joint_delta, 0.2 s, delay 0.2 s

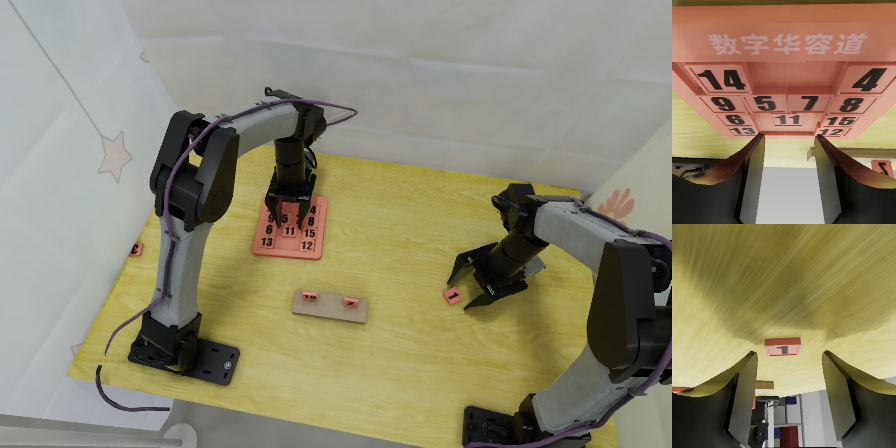R joints 12 105 62 -55 -14 64, 239 -186 21, -18 20 -96, -80 -60 3, 54. L joints -16 127 98 -76 6 -22, 309 193 36, -27 -3 -96, 12 -99 -1, 41. Camera -86 -3 781, 48 11 -87, 23 -97 0

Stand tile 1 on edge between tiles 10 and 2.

R503507491527502509500 L500500500500500500499
